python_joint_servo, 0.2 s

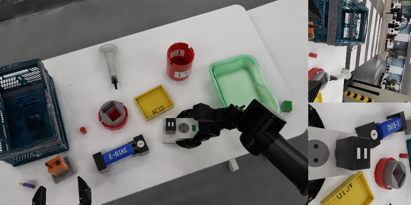R joints -8 -43 28 -81 -7 6 50, 409 -215 31, 24 66 -71, 94 -34 0, 72. L joints 47 15 -7 -132 15 2 6, 346 176 213, 96 -16 -24, -13 -98 16, 102. Camera 129 -21 1166, 34 -12 -93, -34 -94 0
right.servo_j([-0.146, -0.747, 0.489, -1.415, -0.120, 0.099, 0.880])
right.gripper.move(0.072)
left.servo_j([0.826, 0.263, -0.114, -2.303, 0.255, 0.029, 0.105])
left.gripper.move(0.102)

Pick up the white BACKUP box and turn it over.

right.servo_j([-0.127, -0.774, 0.471, -1.487, -0.135, 0.150, 0.878])
right.gripper.move(0.032)
left.servo_j([0.835, 0.270, -0.089, -2.358, 0.326, 0.106, 0.104])
